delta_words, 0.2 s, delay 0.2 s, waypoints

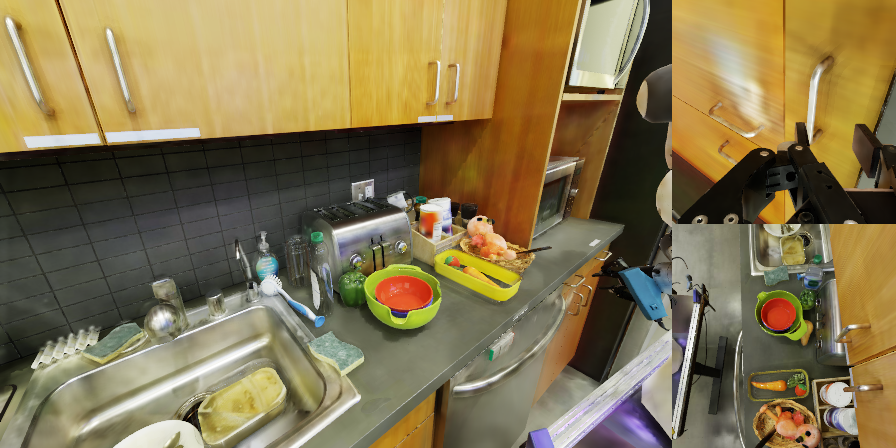R 844 535 770, -12 55 82, -31 -81 50, 38. Camera 630, -2 35 94, 100 6 0

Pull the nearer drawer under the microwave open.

R right 2 down 7 away 11 tipaway 1 tipright 1 close 9
